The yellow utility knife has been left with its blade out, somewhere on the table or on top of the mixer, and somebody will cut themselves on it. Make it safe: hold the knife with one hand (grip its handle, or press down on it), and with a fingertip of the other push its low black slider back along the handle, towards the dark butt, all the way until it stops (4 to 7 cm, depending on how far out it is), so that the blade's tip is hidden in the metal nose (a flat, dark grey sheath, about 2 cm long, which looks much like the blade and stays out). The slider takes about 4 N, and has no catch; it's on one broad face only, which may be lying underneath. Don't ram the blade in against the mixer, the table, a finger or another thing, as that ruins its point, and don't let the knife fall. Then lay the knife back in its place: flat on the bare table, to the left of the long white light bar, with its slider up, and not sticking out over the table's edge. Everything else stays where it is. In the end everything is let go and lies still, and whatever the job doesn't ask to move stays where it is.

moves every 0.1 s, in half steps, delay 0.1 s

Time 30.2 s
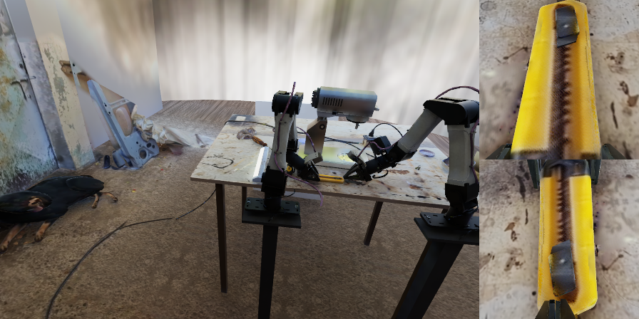C528 R614655495418555515521506598000 L589661502582555483481498402042

R496482505506498505500 L496508505500498506490
R497492503 L496508505500498506490
R499494504 L495508506500498506490
R499496504 L495508506500498506490
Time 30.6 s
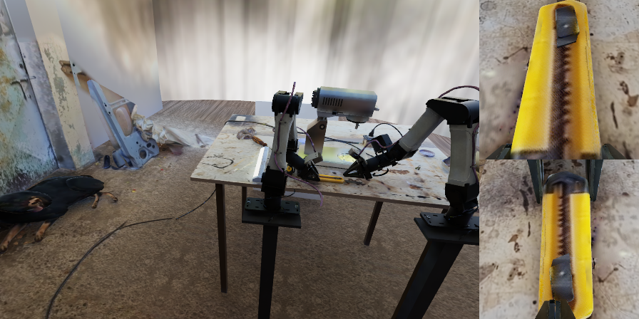C528 R614653495416552515520504598000 L589661502582555483481498402042

R500498503 L496508505500498506490
L496508505500498506490
L496508505500498506490
L496508505500498506490
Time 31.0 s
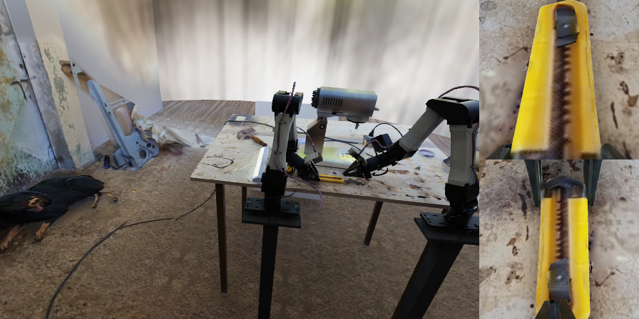C528 R614652495416552516520503598000 L589661502582555483481498402042

L496508505500498506490
L496508505500498506490
R500510500 L496508505500498506490
R500516500 L496508505500498506490
R500522500 L495508506500498506490
R500528500 L496508505500498506490
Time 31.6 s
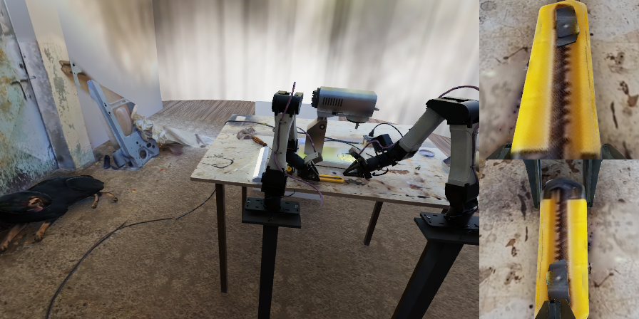C528 R614652496416551516520502598000 L589661502582555483481498402042

R501536498497502497500 L496508505500498506490
R503540497495502496500 L496508505500498506490
R503536497495504496500 L496508505500498506490
R501532498495504496500 L496508505500498506490
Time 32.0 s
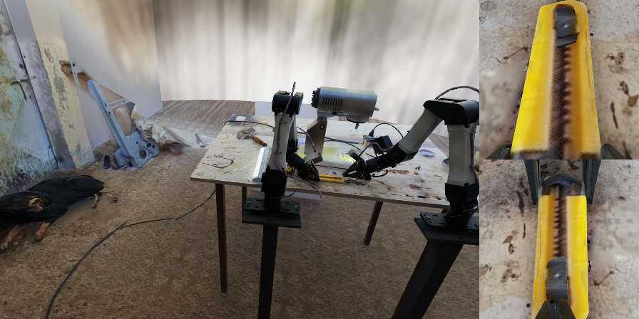C528 R614654496415550517520501598000 L589661502582555483481498402042

R501530498495504496500 L496508505500498506490
R501530498494504495500 L495508506500498506490
R501528498494504495500 L495508506500498506490
R501528498493502496500 L496508505500498506490
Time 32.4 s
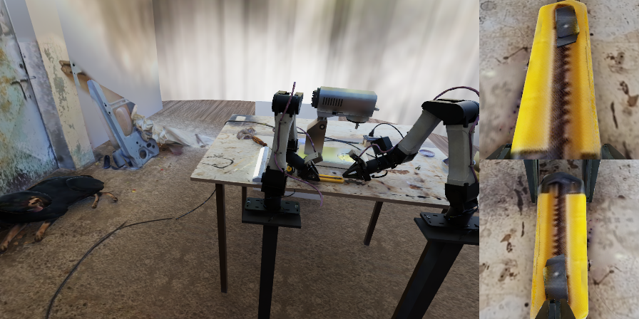C528 R614654496415550517520500598000 L589661502582555483481498402042

R501528498491502495500 L496508505500498506490
R503528497491502495500 L496508505500498506490
R501520498494502495500 L496508505500498506490
R499510502 L496508505500498506490
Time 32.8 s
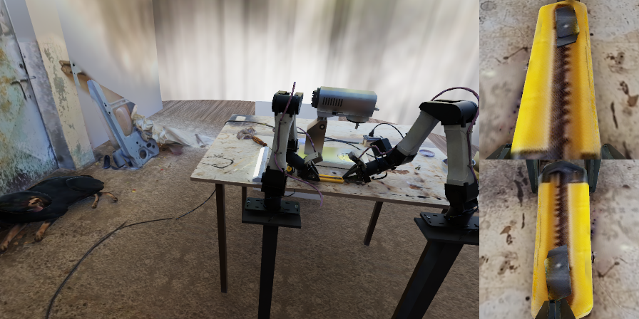C528 R614657495416551517520502598000 L589661502582555483481498402042

R500508503 L496508505500498506490
R502508504 L496508505500498506490
R502508501 L496508505500498506490
R501508498 L495508506500498506490
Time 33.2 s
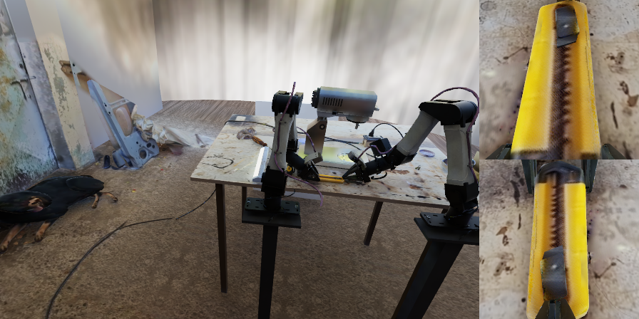C528 R614657496416551517521502598000 L589661502582555483481498402042

R503508497 L496508505500498506490
R503506497 L496508505500498506490
R502506494 L496508505500498506490
R498508496 L496508505500498506490
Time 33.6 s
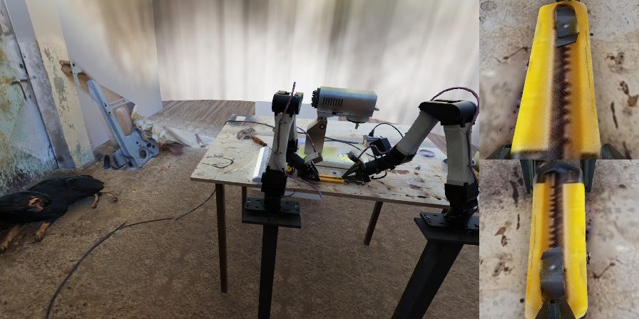C528 R614657496416551517521502598000 L589661502582555483481498402042

R494508495 L496508505500498506490
R490510497 L496508505500498506490
R485510495 L495508506500498506490
R484512494 L496508505500498506490
R485514490 L496508505500498506490
R487516491 L496508505500498506490
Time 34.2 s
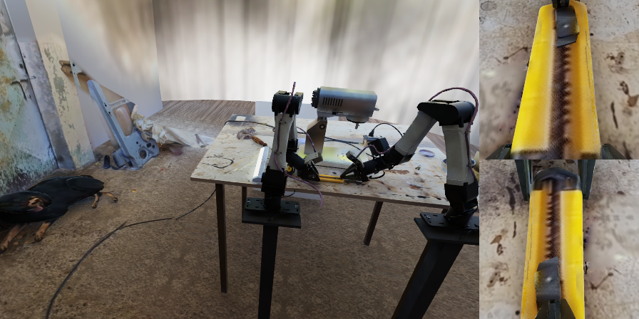C528 R612657497416551517521501598000 L589661502582555483481498402042

R485516493 L496508505500498506490
R481516492 L496508505500498506490
R475516492 L496508505500498506490
R472516492 L495508506500498506490
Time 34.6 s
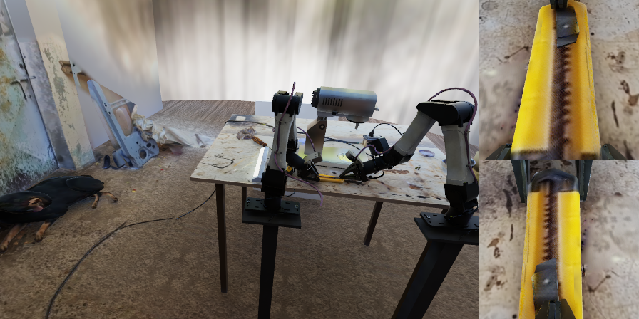C528 R612657498416550518522502598000 L589661502582555483481498402042

R469516490 L496508505500498506490
R473516485 L496508505500498506490
R477516480 L497508503500498506490
R484518476494496498500 L497508503500498506490
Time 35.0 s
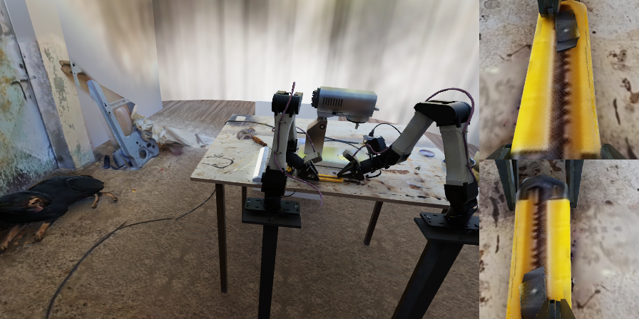C528 R609657500416551521524499597000 L589661502582555484481499402042

R492518472491496498500 L497508503500498506490
R494518471491496498500 L497508503500498506490
R496518470491494498500 L499508504500498506490
R496518470490494499500 L497508503500498506490
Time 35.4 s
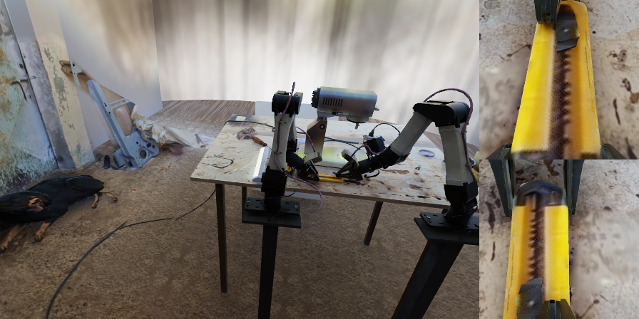C528 R608657501417551522524498597000 L589661502582555484481499402042

R498518469490494499500 L497508503500498506490
R498518469490494499500 L499508504500498506490
R499518470490494499500 L497508503500498506490
R499518470489494498500 L497508503500498506490
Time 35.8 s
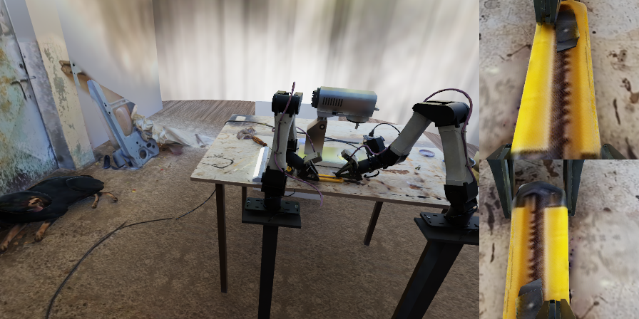C528 R608657501417550522525498597000 L589661502582555484481499402042

R499504480489492498514 L497508503500498506490
R499490489489490498508 L499508504500498506490
R502482483490490499506 L497508503500498506490
R506478466492488501500 L497508503500498506490
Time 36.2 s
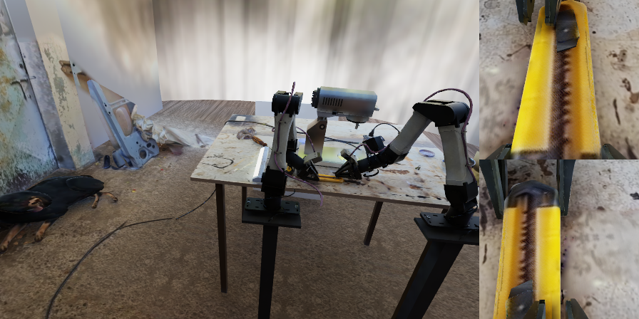C528 R608657502417552522525500597009 L589661502582555484481499402042

R515478461496490502500 L499508504500498506490
R519476456497490503500 L496508505500498506490
R515482461496490505500 L496508505500498506490
R514486475500492506500 L496508505500498506490
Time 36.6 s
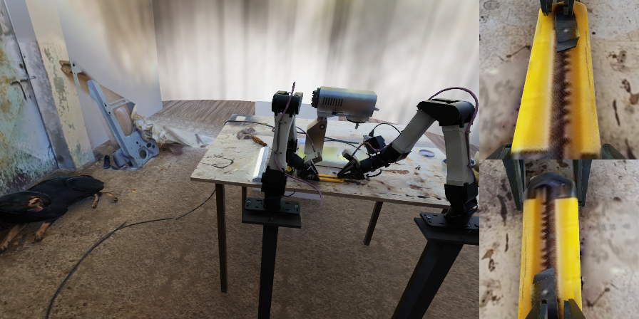C528 R609656498418554518523503597008 L589661502582555484481499402042

R511490481503494505500 L496508505500498506490
R512490484503494505500 L496508505500498506490
R509496487503496505500 L496508505500498506490
R506500490502496504500 L496508505500498506490
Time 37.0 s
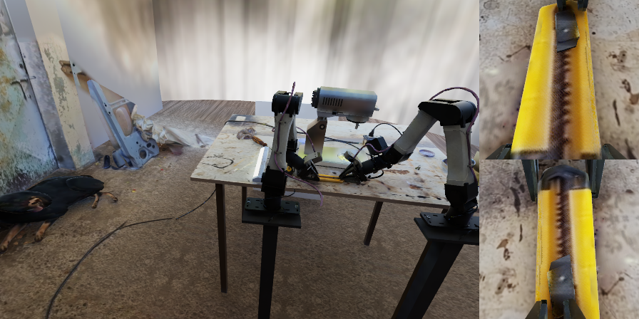C528 R610657496417554517522503598008 L589661502582555484481499402042

R506504490502496504500 L496508505500498506490
R507506492 L496508505500498506490
R507508492 L496508505500498506490
R507508492 L496508505500498506490
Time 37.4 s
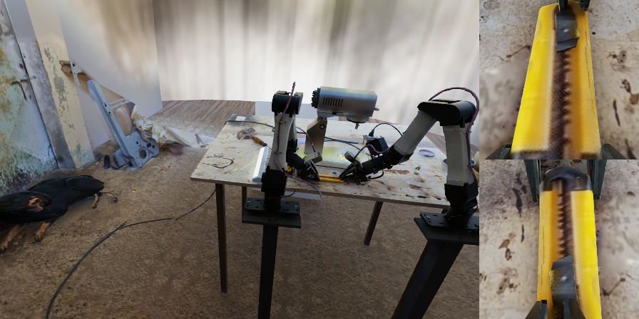C528 R610657496417553517521503598008 L589661502582555484481499402042

R507508492 L496508505500498506490
R508508494 L496508505500498506490
R508508494 L496508505500498506490
R508508494 L496508505500498506490
R508508494 L496508505500498506490
R508508494 L496508505500498506490
R508508494 L496508505500498506490
R504510493 L496508505500498506490
R501512493 L496508505500498506490
R500512494 L496508505500498506490
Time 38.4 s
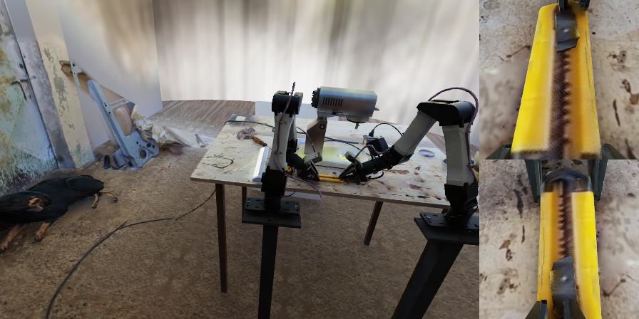C528 R610657496416552516521503598008 L589661502582555484481499402042

R495512496 L496508505500498506490
R490512497 L496508505500498506490
R485512495 L496508505500498506490
R481512497 L497508503500498506490
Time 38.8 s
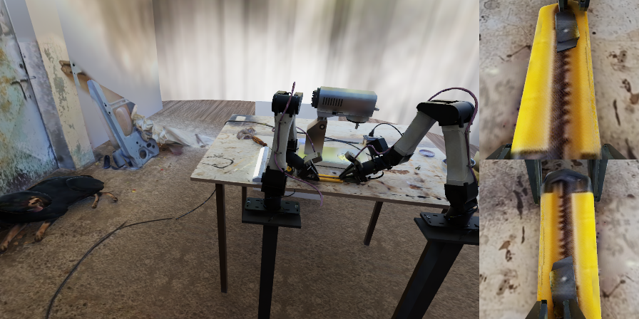C528 R610657496416551516521503598008 L589661502582555484481499402042

R476512498 L497508503500498506490
R469512500 L497508503500498506490
R464514498 L497508503500498506490
R462514499 L497510503499498507490
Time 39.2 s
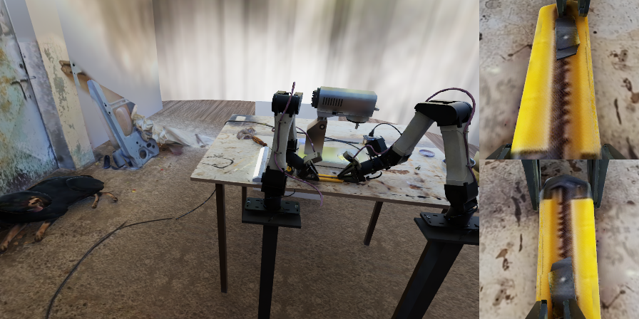C528 R608657497415550516520503598008 L589661503582555484481499402042

R462514499 L497508503500498506490
R462514499 L497508503500498506490
R463514497 L499508502500498506490
R464514498 L497508503500498506490
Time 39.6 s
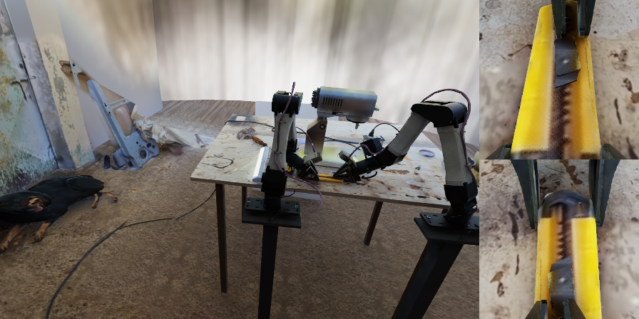C528 R604657498415550516520502598008 L589661503582555484482499402042

R464516498 L497508503500498506490
R463516497 L497508503500498506490
R463516497 L497508503500500506490
R464516496 L497508503500500506490
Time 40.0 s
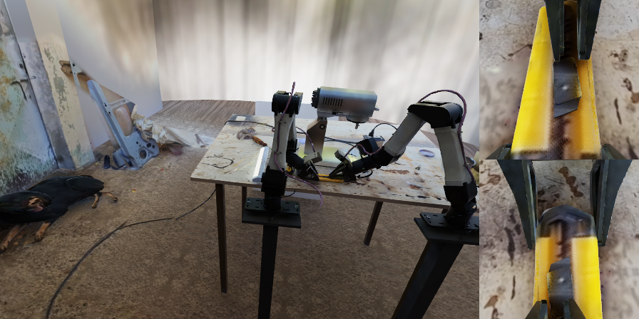C528 R600657499415550516520502598008 L589661503582555484482499402042

R467516495 L499508502500500506490
R470516495 L499508502500500506490
R473516495 L499508502500500506490
R473516495 L497508503500500506490
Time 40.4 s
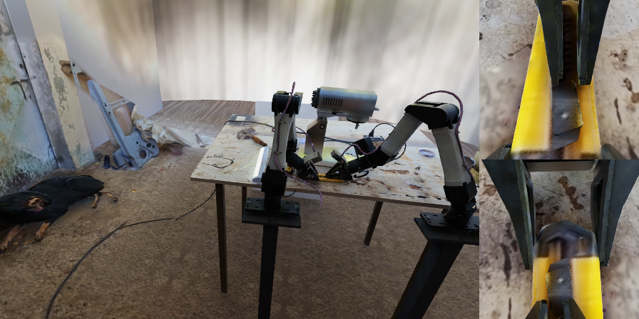C528 R596657500415550516520502598008 L589661503582555484482499402042

R468516494 L499508502500500506490
R470516492 L500508500499500507490
R472516489 L503508497500500506490
R474516488 L504508495499502507490
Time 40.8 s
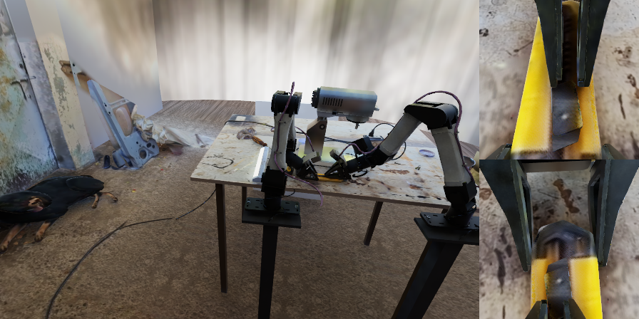C528 R595657501415550517521503598008 L588661503582555485483499402042

R475516486 L504508495499502507490
R475516486 L504508495500502506490
R475516486 L504508495500502506490
R475516486 L504508495500502506490
R475516486 L504508495500502506490
R475516486 L504508495500502506490
R485510487 L504508495500502506490
R492502488 L505508497500502506490
R509490487 L504508495500502506490
R525480487 L504508495500502506490
R541466486 L498482499500502506490
R556454487 L492454503499502507490
R559436493 L458422512499488507490
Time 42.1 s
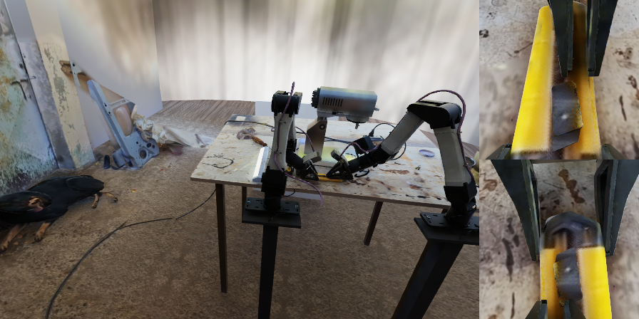C528 R598657499417554516522504598008 L588660503582556485483498402042

R554422499506498505500 L429392518502476507490
R541408498511494509500 L387396524503450500490
R536408494511494509500 L361416520504434495490
R535410493509492508500 L350452521500420494490
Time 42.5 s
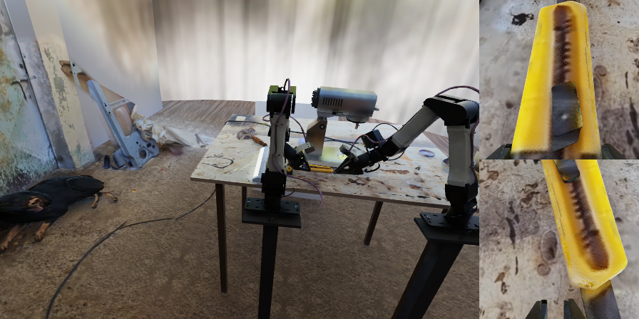C528 R607650498419556517524506597008 L574650508579562501501500400042

R533406492511492509500 L352472534498416493490
R529404491511492509500 L355474552504418493490
R525404492511492512500 L353468569511420494490
R518410494511492512500 L351460575515426495490
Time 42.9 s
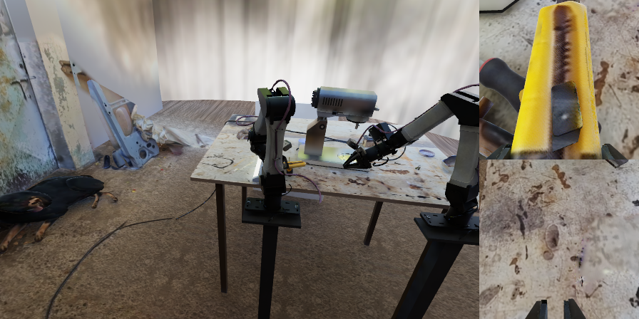C528 R613642497420558516524507597008 L548650512569564534548494412042

R514414499514492512500 L350456574520430496490
R509418502515492513500 L345456573520436496490
R507422504517492514500 L342458573521440497490
R503426505517494514500 L349470568520448499490
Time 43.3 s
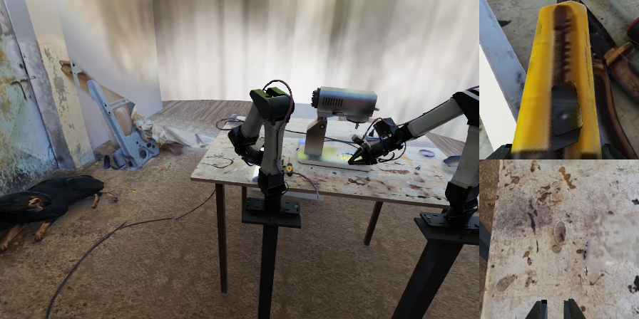C528 R616637495420558515524509597008 L523649520550563559579494439042

R501430508517494514500 L354476562521454500490
R497430510519494514500 L386494550521466503490
R497432513519494514500 L408506542520476504490
R497432513519494514500 L444512534522488505490
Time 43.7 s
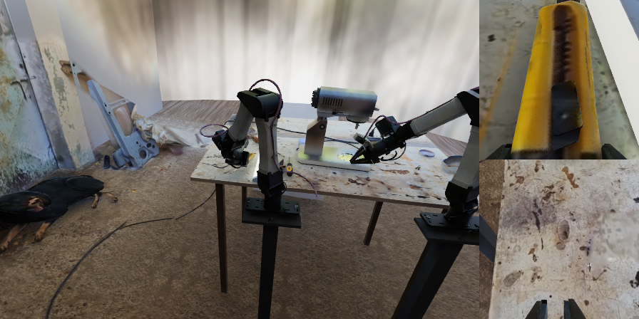C528 R618635494420559514524510597008 L503654525534563570592493463042

R497432516519494514500 L467510529522496508490
R495434515521494515500 L481498528523500510490
R494436516521494515500 L489500519518502507490
R494436513521494515500 L494502510512502505490
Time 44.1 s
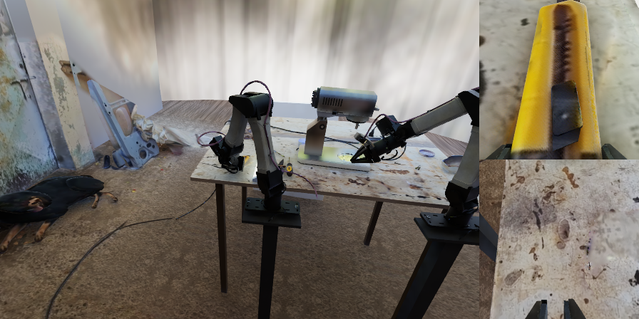C528 R618635494420559513524510597008 L498659528530560575594496466042

R494438513521494515500 L498504506509502502490
R494438513521494515500 L499506502
R494446513518496513500 L498506499
R492462512513496509500 L500506497
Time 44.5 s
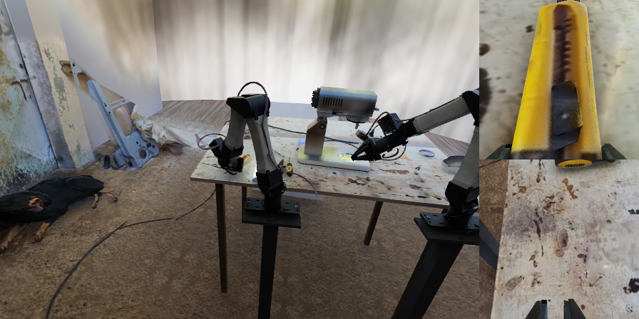C528 R618630494418556515522507597008 L497660529530557577594499465042

R495482509508498507500 L500504494
R499496504 L501502493
L501502493
R501506498 L501502493
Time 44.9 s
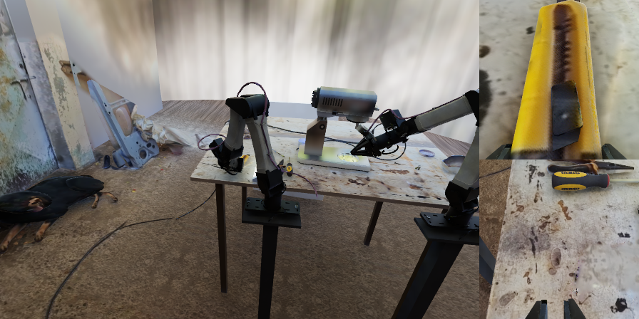C528 R617626496416551516520502598008 L497661530530556578594499465042

R501508498 L501502493
R503508497 L501502493
R503508497 L500502494
R503508497 L500502494
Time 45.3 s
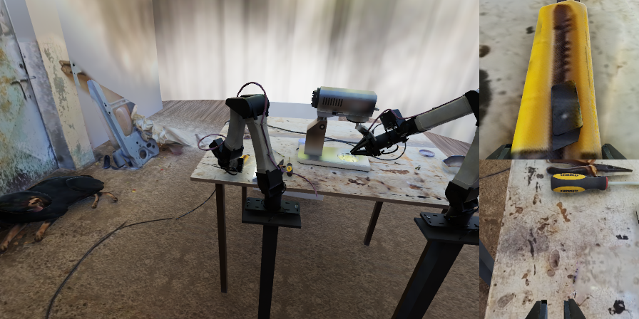C528 R617626496416551517520502598008 L497661530530556578594499465042

R503508497 L501502496
R501508496 L501502496
R503508497 L501502496
R501506498 L503500497
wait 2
